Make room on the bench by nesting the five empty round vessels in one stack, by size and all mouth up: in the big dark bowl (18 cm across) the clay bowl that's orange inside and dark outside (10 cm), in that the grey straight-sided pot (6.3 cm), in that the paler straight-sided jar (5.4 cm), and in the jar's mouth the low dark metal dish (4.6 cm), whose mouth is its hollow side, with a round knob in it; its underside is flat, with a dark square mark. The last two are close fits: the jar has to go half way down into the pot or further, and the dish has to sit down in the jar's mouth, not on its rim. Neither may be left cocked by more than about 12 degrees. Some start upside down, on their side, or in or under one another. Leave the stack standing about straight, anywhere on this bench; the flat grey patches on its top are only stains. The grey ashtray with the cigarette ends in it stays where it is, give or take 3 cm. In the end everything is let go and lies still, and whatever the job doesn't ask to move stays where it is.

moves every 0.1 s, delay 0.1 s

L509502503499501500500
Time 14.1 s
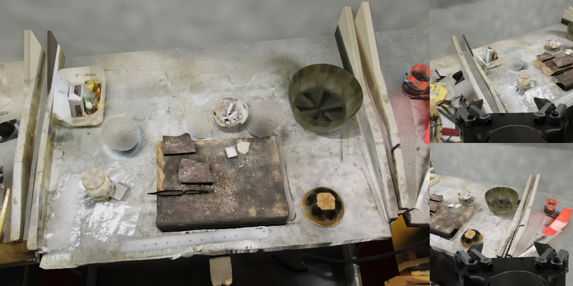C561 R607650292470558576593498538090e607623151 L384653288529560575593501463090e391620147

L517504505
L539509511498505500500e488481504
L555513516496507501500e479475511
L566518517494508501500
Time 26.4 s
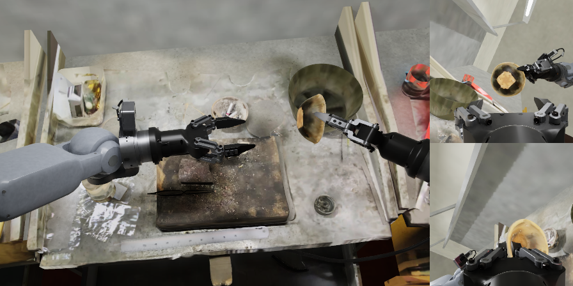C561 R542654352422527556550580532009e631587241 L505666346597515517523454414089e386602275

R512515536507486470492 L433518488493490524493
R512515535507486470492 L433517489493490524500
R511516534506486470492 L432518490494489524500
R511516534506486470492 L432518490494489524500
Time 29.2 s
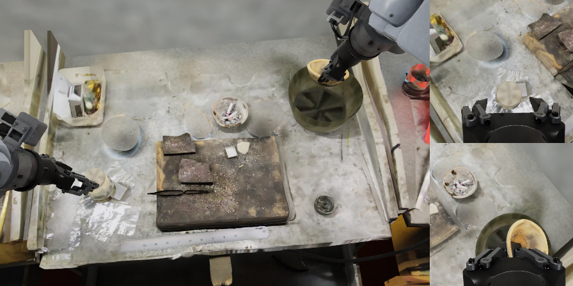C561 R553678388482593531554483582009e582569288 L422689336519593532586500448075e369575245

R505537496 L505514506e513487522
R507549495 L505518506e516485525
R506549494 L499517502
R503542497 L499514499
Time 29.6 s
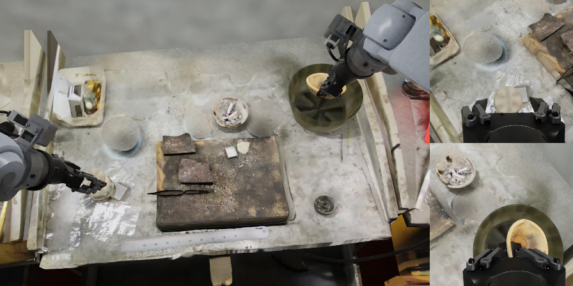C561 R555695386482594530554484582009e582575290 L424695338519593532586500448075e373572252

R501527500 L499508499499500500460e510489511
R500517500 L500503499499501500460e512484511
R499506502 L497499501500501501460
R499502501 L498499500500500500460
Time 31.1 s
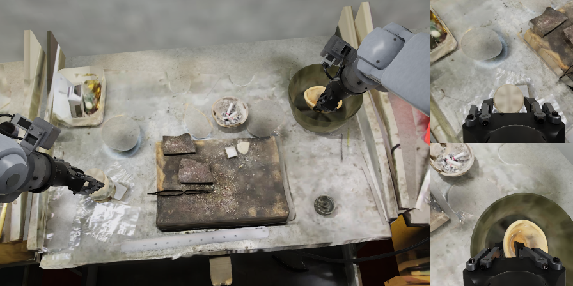C561 R555703387482593531555484582019e582581292 L424697338520593531585500448053e376568255

R501500499
R501491499 L501490500
R501481500 L501481500
R501465495500500502500 L510466502499497489490
R502455489500500503500 L518457501497495479490e497486480
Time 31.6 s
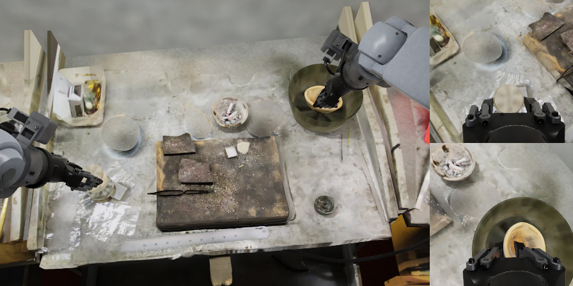C561 R554695386480593530555485582019e585577289 L426690337525592529586493449053e375567252

R483457479500498513509 L521461507496493473490e497493487
R461465469499495523509 L522471507495493470490
R449474462498494529516 L521480506495492468490
R443475462499494532511e542519481 L523481506495492468490
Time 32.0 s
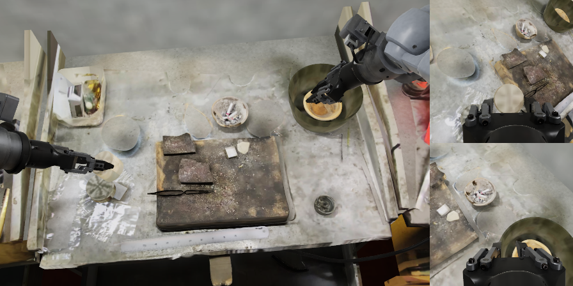C561 R541679376453583530553499585031e596572281 L438675338561575526577451459053e372569248

R442477461498494533516e538528484 L524481506494492468490e497518509
R441478461498494533511 L524482505494493468490e500518513
R441477461499493532516 L523486503494493469490
R442477460498493532511 L524485503494493468490
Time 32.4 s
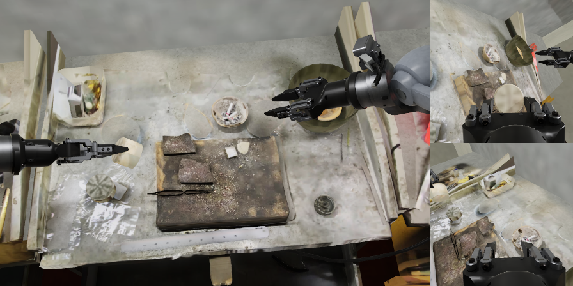C561 R516667362417550524539521590049e607583276 L450666340587540528547416473053e371578251

R443478461498494532516 L526483503494493468490
R444479462498494532511 L526484503493493468490
R450482465498494528513e494547509 L525486501494494471490
R455485469498494525508e488543510 L523490501495495474490
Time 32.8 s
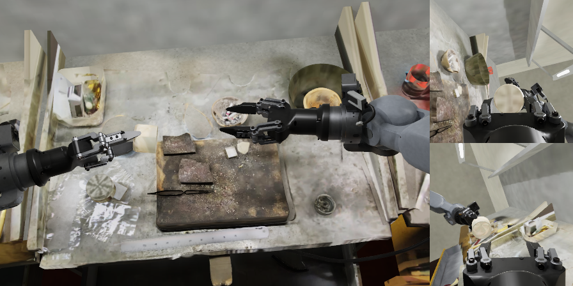C561 R493657349402508516518534592066e607598279 L461657341593500536505401485053e372589257

R464485476499496521509 L520491500495496478490
R471491481499497516506 L517493499496497483490
R486494490499498508500 L509496499498498491490e499517500
R496500496 L504501498e497510496
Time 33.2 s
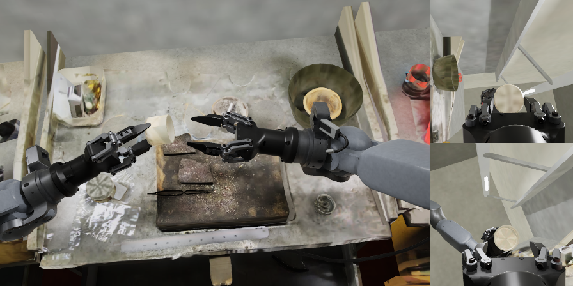C561 R481652341402484512505538592075e603610282 L468653341589480540482402491053e374596262

hold
hold
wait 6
R494499500
R489499501
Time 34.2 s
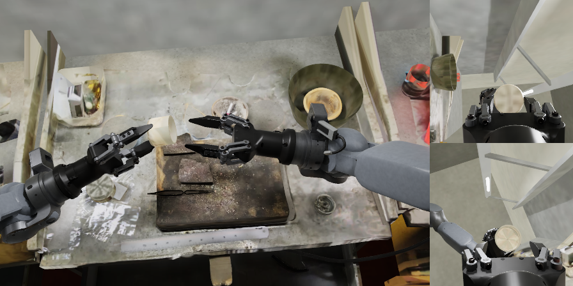C561 R481652342402485512505538592075e602610282 L468654341589479541481402491053e373598261

R482497500
R480496501
R483496501e486494510
R486497500e487493509
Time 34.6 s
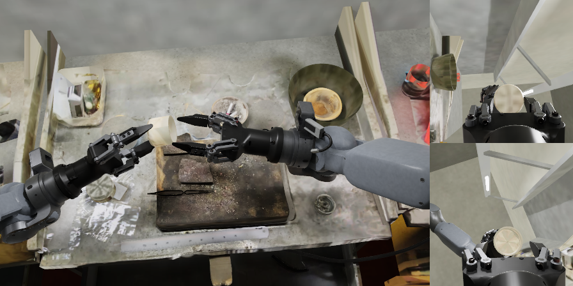C561 R474650342402484512505538592075e599610285 L468654341589479541481402491053e373598261

R493501499500500500460
R498502500500500500460
R499502500500500500460
R499502499500500500460
